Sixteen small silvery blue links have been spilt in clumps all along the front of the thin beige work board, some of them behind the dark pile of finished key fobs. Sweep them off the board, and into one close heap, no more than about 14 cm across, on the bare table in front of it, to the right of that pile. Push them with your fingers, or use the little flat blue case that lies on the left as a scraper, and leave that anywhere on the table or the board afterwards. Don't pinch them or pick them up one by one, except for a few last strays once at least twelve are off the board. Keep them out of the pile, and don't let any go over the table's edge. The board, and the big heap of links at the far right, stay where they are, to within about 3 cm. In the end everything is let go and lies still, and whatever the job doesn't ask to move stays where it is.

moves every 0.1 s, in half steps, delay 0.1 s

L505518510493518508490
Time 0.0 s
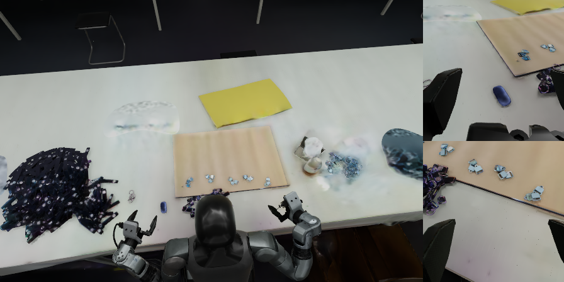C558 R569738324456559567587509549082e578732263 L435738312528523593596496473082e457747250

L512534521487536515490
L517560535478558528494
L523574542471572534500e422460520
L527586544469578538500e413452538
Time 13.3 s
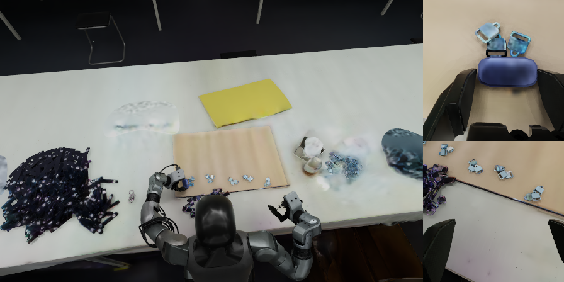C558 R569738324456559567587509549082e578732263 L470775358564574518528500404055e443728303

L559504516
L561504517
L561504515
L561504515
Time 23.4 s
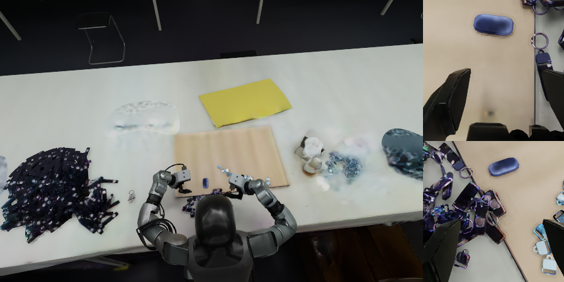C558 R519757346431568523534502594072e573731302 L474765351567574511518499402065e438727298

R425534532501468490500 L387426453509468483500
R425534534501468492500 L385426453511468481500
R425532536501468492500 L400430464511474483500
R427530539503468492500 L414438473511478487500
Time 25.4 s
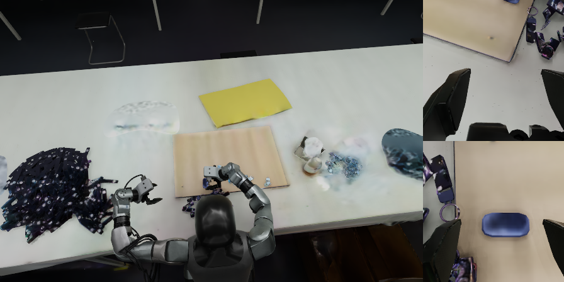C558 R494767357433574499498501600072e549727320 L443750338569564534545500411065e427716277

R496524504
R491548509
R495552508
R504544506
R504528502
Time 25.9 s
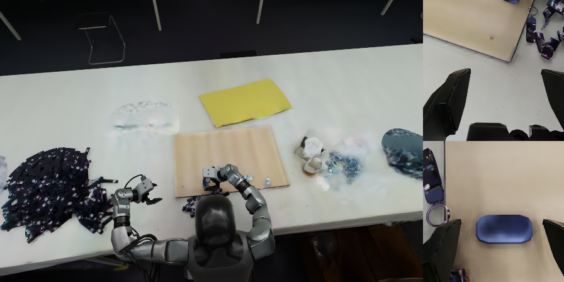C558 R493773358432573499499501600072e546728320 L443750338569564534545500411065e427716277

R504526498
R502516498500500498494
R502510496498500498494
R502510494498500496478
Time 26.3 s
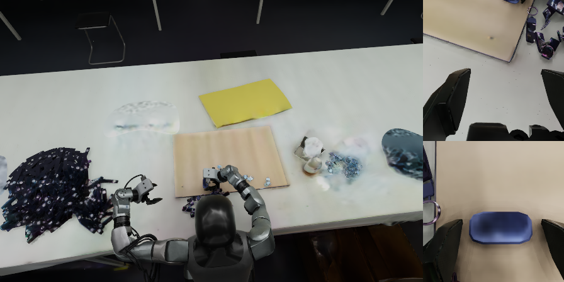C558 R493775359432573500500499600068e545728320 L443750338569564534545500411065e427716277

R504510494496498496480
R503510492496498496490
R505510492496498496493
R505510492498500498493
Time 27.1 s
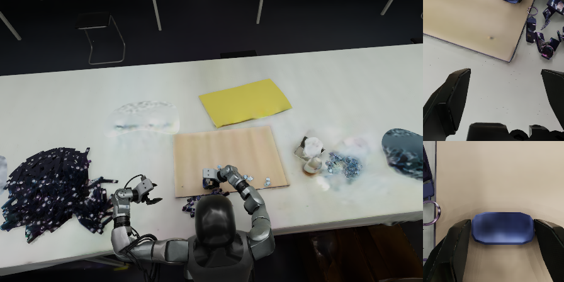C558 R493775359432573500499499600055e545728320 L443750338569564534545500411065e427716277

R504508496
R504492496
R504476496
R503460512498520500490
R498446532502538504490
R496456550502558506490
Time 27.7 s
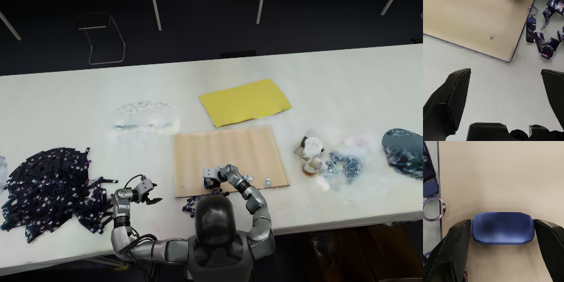C558 R494772359435576503505500600055e546728320 L443750338569564534545500411065e427716277

R501474560502570506490
R505486565502576506490
R509488567502578506490
R511488569504578506490
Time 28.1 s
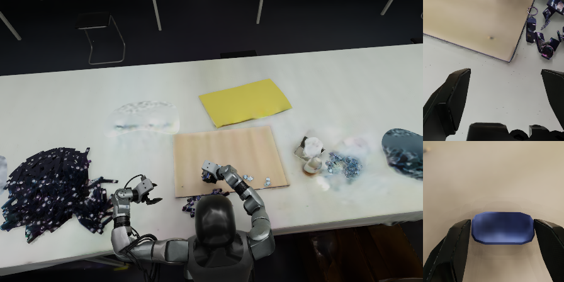C558 R493769368440575529544500590055e543729319 L443750338569564534545500411065e427716277

R515490569502578504490
R514500559502564502490
R513512545502550502490
R512524529504528502490
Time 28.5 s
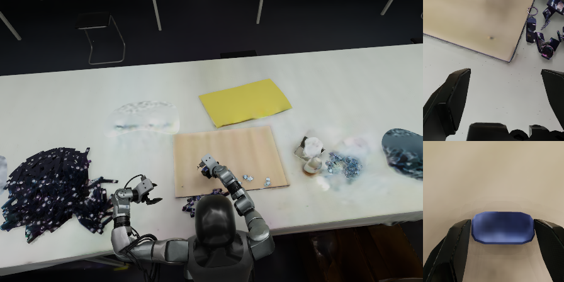C558 R494771377456574550576501564055e535730319 L443750338569564534545500411065e427716277

R504522520506512502490
R501514516508504501490
R497512510506500500490
R512508499502494498490
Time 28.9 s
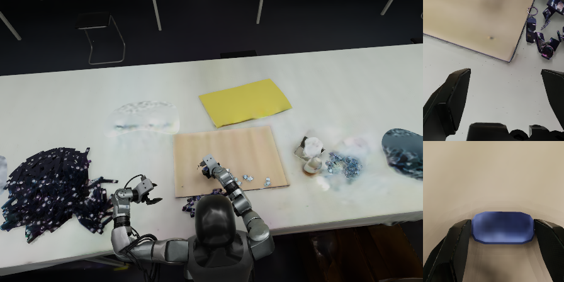C558 R494775379460573555582502557055e533730318 L443750338569564534545500411065e427716277

R525508486496488496490
R542506473496480496490
R553506466498476496490
R555506460498472496490
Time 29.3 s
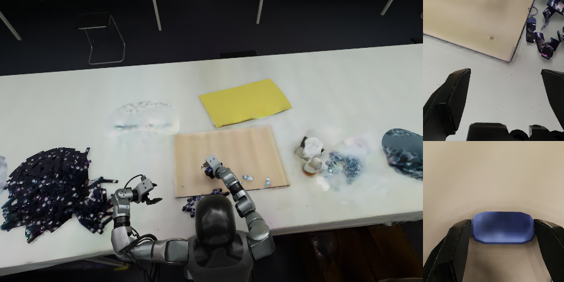C558 R499775378455572553577501564055e538732317 L443750338569564534545500411065e427716277

R555506458498472496490
R553506458496474498490
R551506458496476500490
R551506458496476500490
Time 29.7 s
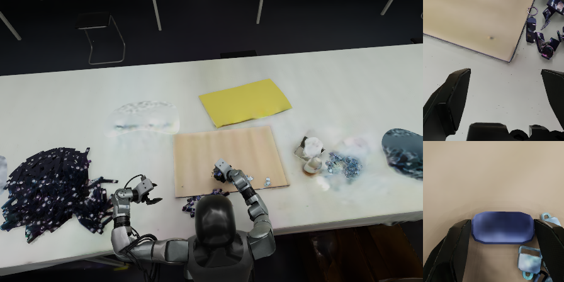C558 R510775372449573545566499575055e551735313 L443750338569564534545500411065e427716277

R551506458498478500490
R553506460498480500490
R555506460496482500490
R559506462496484500490
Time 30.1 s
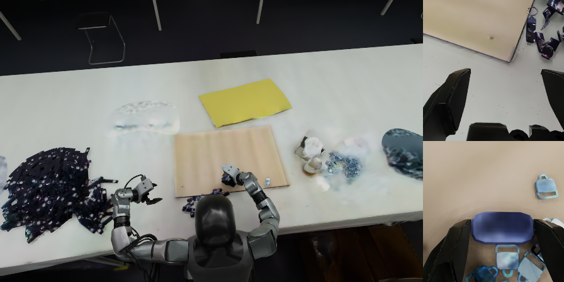C558 R520775366443573538555499584055e561735309 L443750338569564534545500411065e427716277

R561506463496486500490
R563506463498490502490e539500463
R565506465498494502490e535500461
R569506467
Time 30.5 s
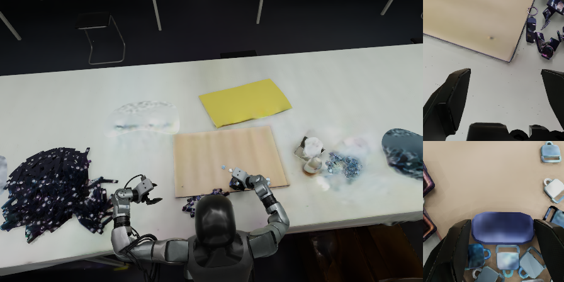C558 R529775360439572532546500589055e569734304 L443750338569564534545500411065e427716277

R573506469496500496490
R573504467496506498490
R571504467496510500490
R565504469496516500490
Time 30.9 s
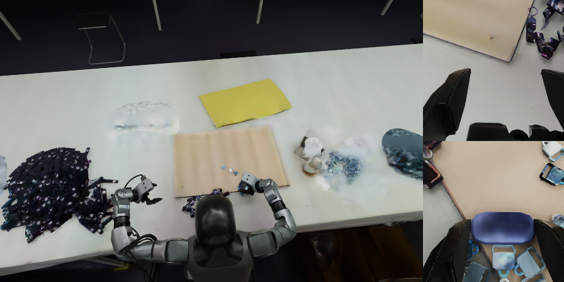C558 R540775355439573531545499590055e575733297 L443750338569564534545500411065e427716277

R560504474496520500490
R541492483496518500490
R527480492498512500490
R510456501498506500490
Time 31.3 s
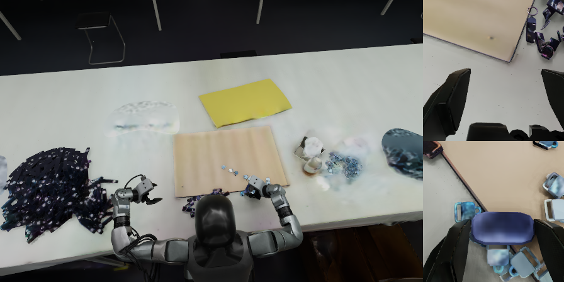C558 R547775350441573534551501586055e579732292 L443750338569564534545500411065e427716277

R499434508
R491422513
R485420513
R489446511
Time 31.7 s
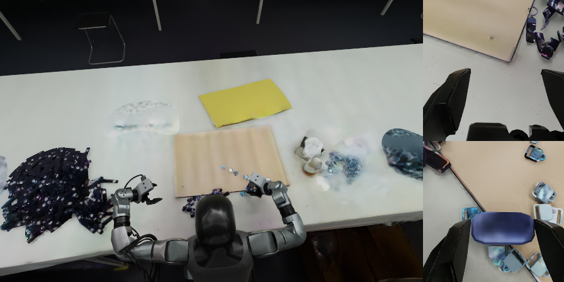C558 R546766351442574534552502585055e581729293 L443750338569564534545500411065e427716277

R498470506
R504486506
R504486506
R506488506
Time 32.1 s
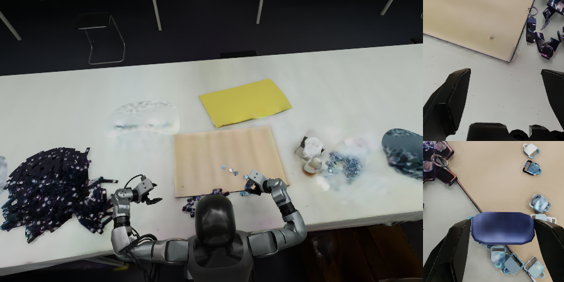C558 R545762351442574533552503585055e581727294 L443750338569564534545500411065e427716277

R506488506
R504490506
R502494504
hold
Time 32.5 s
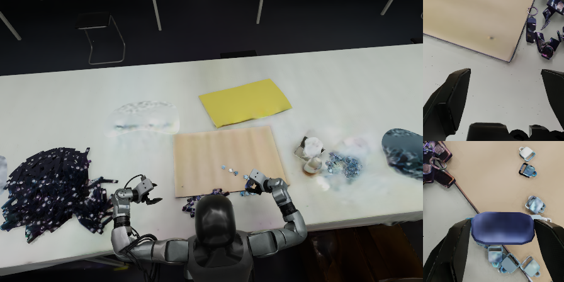C558 R546761352442574535553502585055e581727295 L443750338569564534545500411065e427716277

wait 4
R472508522502510500490
R443514544504518502490
R411526565502526502490
R404536575502532500490
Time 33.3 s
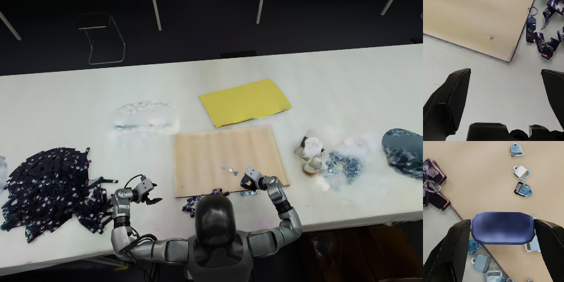C558 R538761358441570541558501581055e576730299 L443750338569564534545500411065e427716277

R402540581500536498490
R403542583500536496490
R403534585502536496490
R401530585502536496490
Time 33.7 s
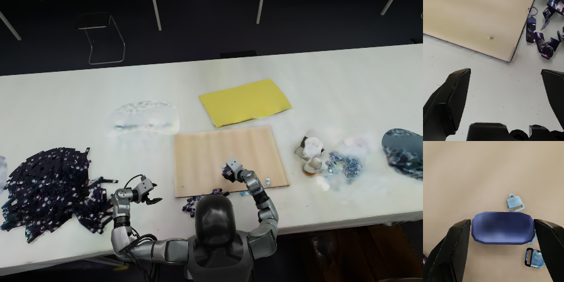C558 R517765372448567553573503568055e557736311 L443750338569564534545500411065e427716277

R422528570504528496490
R448532554504522494490
R476538528504512494490
R487534513504504494490
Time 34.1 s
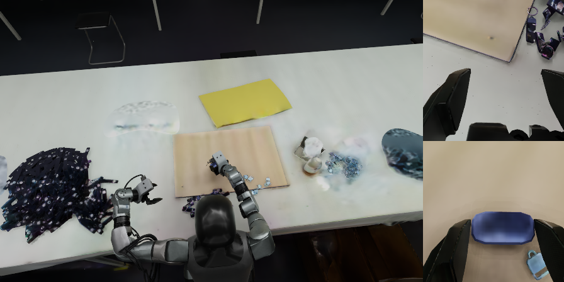C558 R504771383458567561584504554055e540733317 L443750338569564534545500411065e427716277

R494524506504498494490
R488516503504494496490
R500510494493492489490
R513510483479488482490
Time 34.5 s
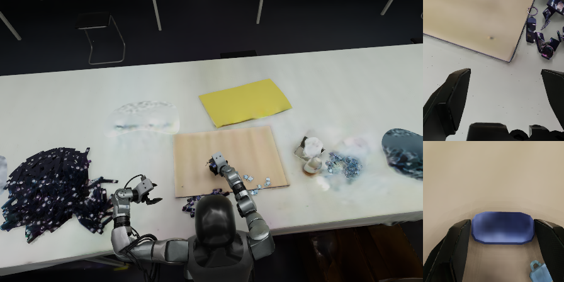C558 R504775386459566563585502552055e538732317 L443750338569564534545500411065e427716277

R532512472481486483490
R545512467491484487490
R547508463497484492490
R545508459497484492490
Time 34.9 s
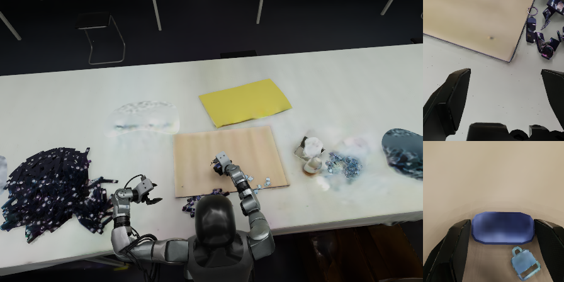C558 R511775383459571557582503557055e543732318 L443750338569564534545500411065e427716277

R543508457496486494490
R541508457496488494490
R538508455496490496490
R536508453496490498490
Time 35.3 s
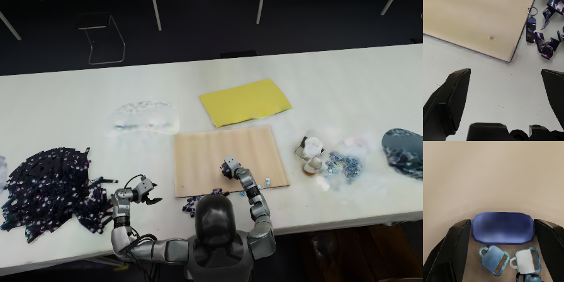C558 R522775378458572555579500561055e553736313 L443750338569564534545500411065e427716277

R536506453496492498490
R536506453494494500490
R536506451
R536508449496498500490
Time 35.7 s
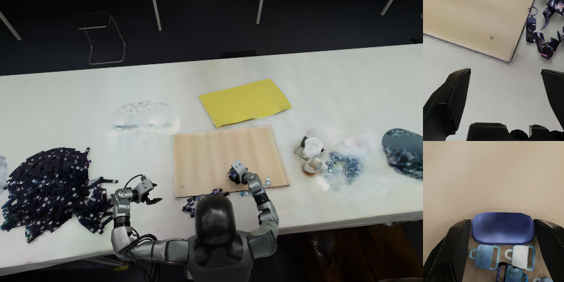C558 R530775371457573553577500563055e561738306 L443750338569564534545500411065e427716277

R536508449496502500490
R536506449
R536506449494504500490
R536508447496506500490e518512449
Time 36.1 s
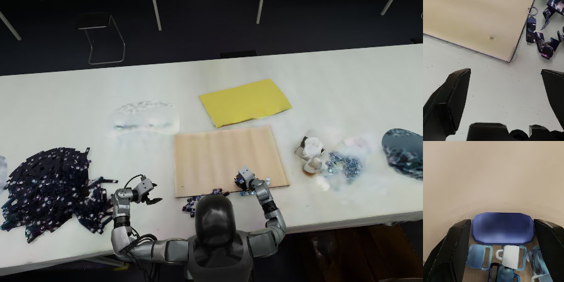C558 R538775363458572554578500562055e567739298 L443750338569564534545500411065e427716277

R534506444496508500490e512514445
R536506445496510498490
R536506451496510498490
R530506454496510498490
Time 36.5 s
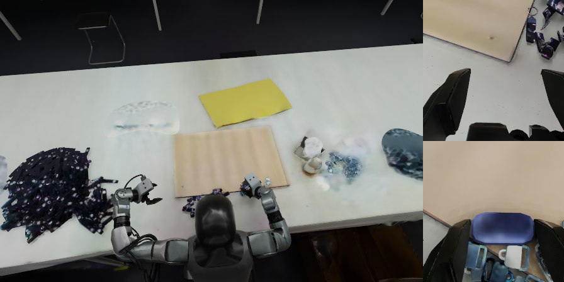C558 R544775355460572556581501558055e570741289 L443750338569564534545500411065e427716277

R516494471496506498490
R505482484
R494460496
R488442503
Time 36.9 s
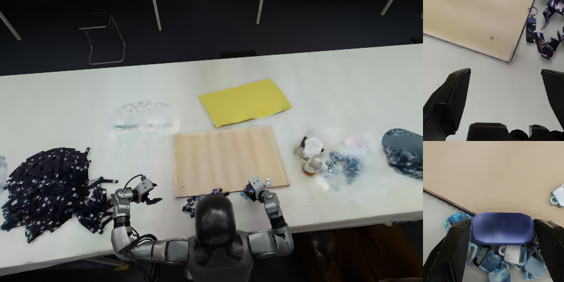C558 R548774351463574557584500554055e572741285 L443750338569564534545500411065e427716277

R485436507
R483438507
R488464501
R494490494
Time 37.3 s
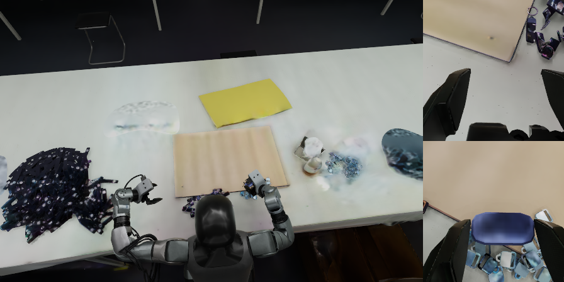C558 R546761353463573557584499555055e573738292 L443750338569564534545500411065e427716277

R497506492
R496504496
R496504496
R496504496
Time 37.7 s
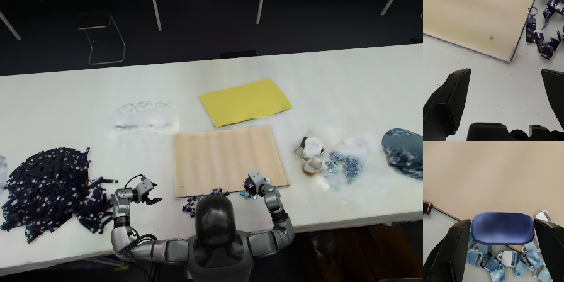C558 R546760353463573557584500555055e573737294 L443750338569564534545500411065e427716277

R496504498
R496504498
R498504498
hold
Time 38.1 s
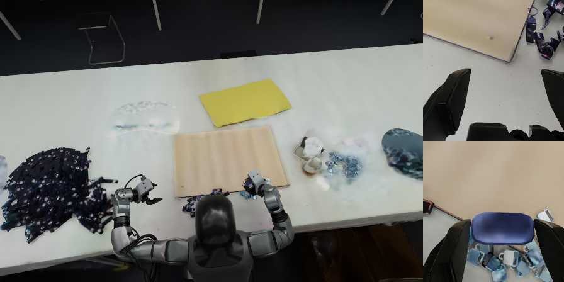C558 R546761353463574556583501555055e573737294 L443750338569564534545500411065e427716277

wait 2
R506514527500504500490
R512526553500508500490
R524538584500512500490
R529544598502514498490
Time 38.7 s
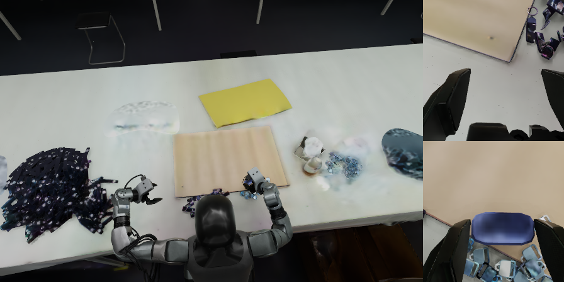C558 R546763358463574556585502553055e571737296 L443750338569564534545500411065e427716277

R528544584500512498490
R523542564500510498490
R515536535500506496490
R509534519
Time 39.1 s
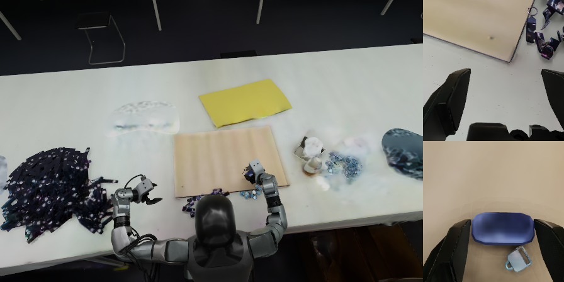C558 R549771371466574558588503547055e568736304 L443750338569564534545500411065e427716277

R503524508
R501518508
R510510497502510498490
R521508484500520498490
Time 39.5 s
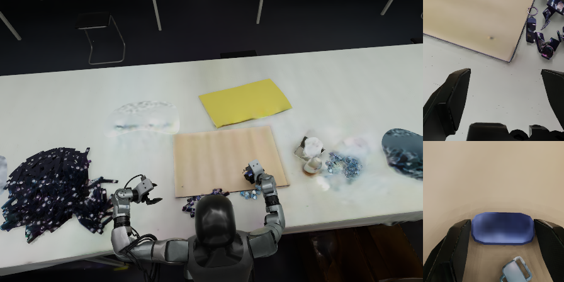C558 R550775373467573560588501547055e566737303 L443750338569564534545500411065e427716277

R527506464498528500490
R530506450496530500490
R518506441494520500490
R509506438494510502490
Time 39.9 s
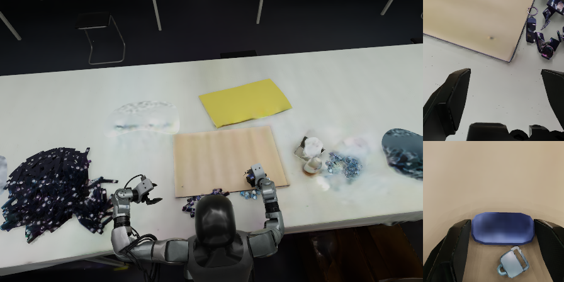C558 R553775368476572565594500535055e566741298 L443750338569564534545500411065e427716277

R498506444496498502490
R492506449496492502490
R490494467496494502490
R493482483
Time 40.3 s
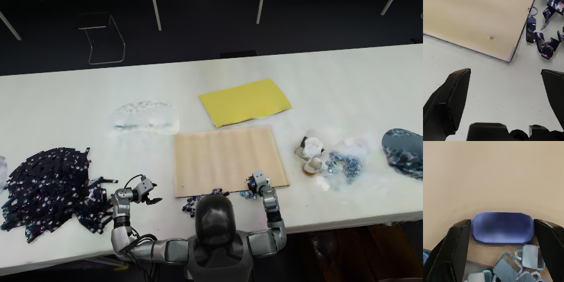C558 R553775359476573565594500535055e567743291 L443750338569564534545500411065e427716277

R498458498
R501436508
R503428514
R505430516
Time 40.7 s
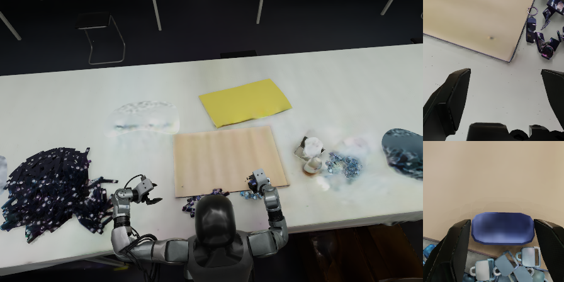C558 R553768359476574563594500535055e569741293 L443750338569564534545500411065e427716277

R503456510
R502480504
R500496500
R500494502
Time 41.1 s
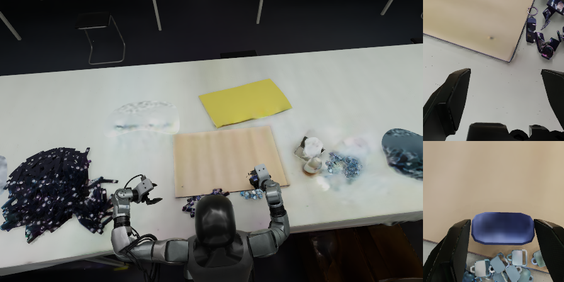C558 R554762360476574563594501535055e570738298 L443750338569564534545500411065e427716277

R500494502
R500494502
R500494504
R500496502
hold
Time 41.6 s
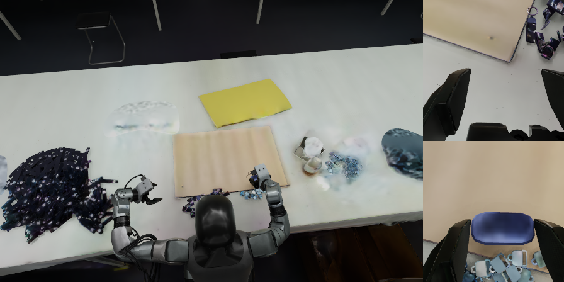C558 R554761361475574563594501535055e570738298 L443750338569564534545500411065e427716277

hold
hold
R512504505500540500490
R523508512500582500490
R529512512496596502490e434526525
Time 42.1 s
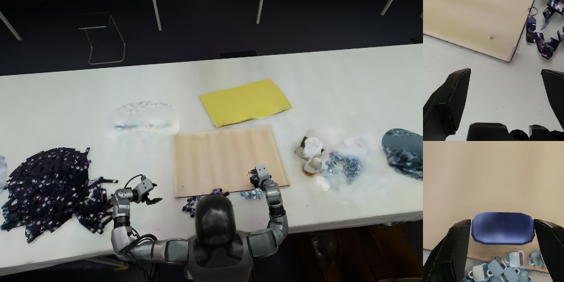C558 R555762362485573567598500522055e567739299 L443750338569564534545500411065e427716277

R537512511494592502490
R537516511496582506490
R547516514498572500490
R551516516498564496490
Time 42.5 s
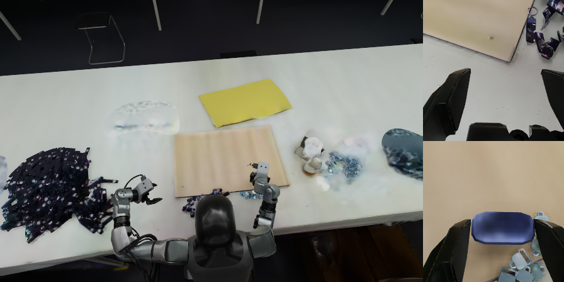C558 R560764366519574565595502470055e555743303 L443750338569564534545500411065e427716277

R545518519498560496490e481494517
R541516521498554498490e488490521
R537516521498550498490
R530512522500546498490
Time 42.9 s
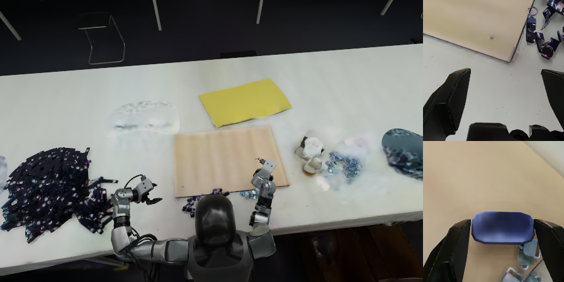C558 R568766368539575554580501440055e551742306 L443750338569564534545500411065e427716277

R535512521500544496490
R535508521498542496490
R537502519498542496490
R531510514498534496490
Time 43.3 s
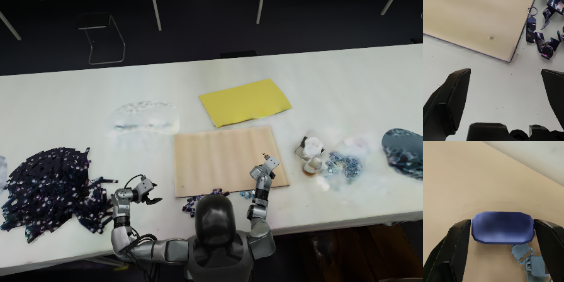C558 R574769373553575539558501419055e549738312 L443750338569564534545500411065e427716277

R523522512498524496490
R511530509500512496490
R503528508500504494490
R497520508502498494490
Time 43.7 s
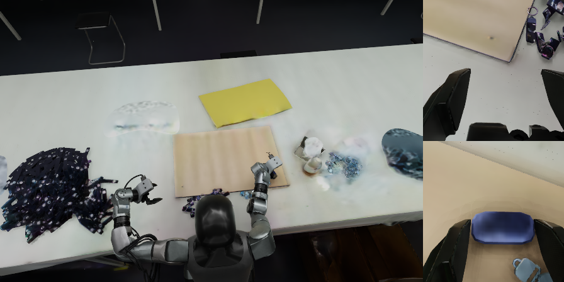C558 R578774374558576529545500411055e549734316 L443750338569564534545500411065e427716277

R495514508502496494490
R486508497500484496490
R475508486498474496490
R462508471496460498490
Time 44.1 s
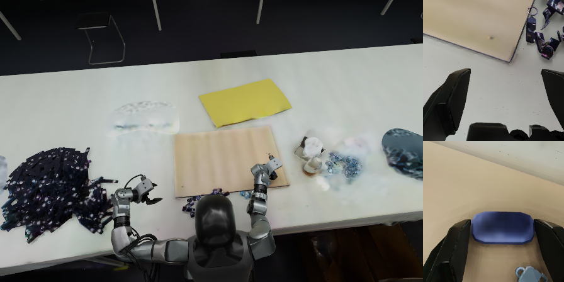C558 R579775375559574531544502410055e549734316 L443750338569564534545500411065e427716277

R451508464496452500490
R443506462494446500490
R437506461494444500490
R433508461496446502490
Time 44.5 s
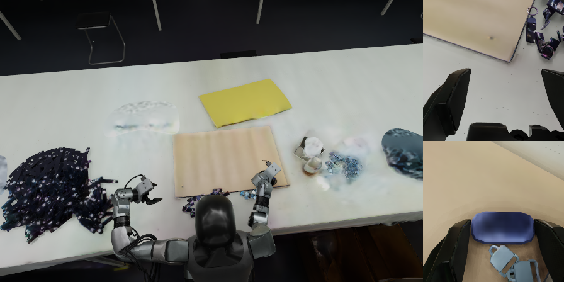C558 R576775367552573544564501423055e551743304 L443750338569564534545500411065e427716277

R433506463498446502490
R433506463498450504490
R433506461496452504490e504516452
R441504461498458504490
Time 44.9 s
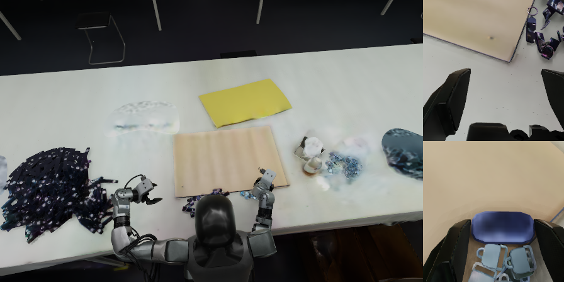C558 R569775360539573556582500443055e553747294 L443750338569564534545500411065e427716277

R447504464498464502490
R461492479498476502490
R473480492498486502490
R484458503498494502490
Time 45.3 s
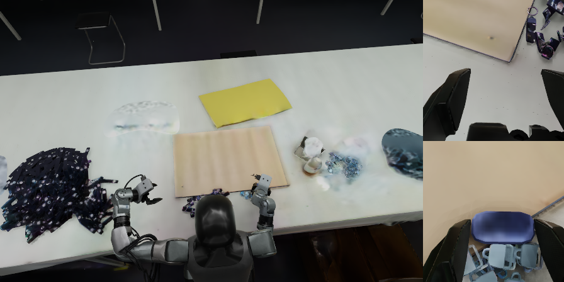C558 R563774355528574561591500458055e554749289 L443750338569564534545500411065e427716277

R494444506
R504454494498484502490e516488523
R517474481498472500490e559486492
R522484474498452502490
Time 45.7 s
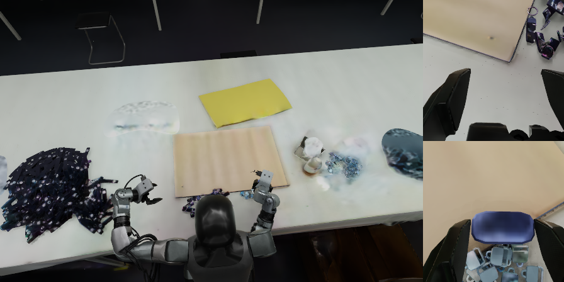C558 R564765355527573563592499461055e555746294 L443750338569564534545500411065e427716277

R514486475498440506490
R518482475498430504490
R514482477498426506490
R520480479500422504490e600372429
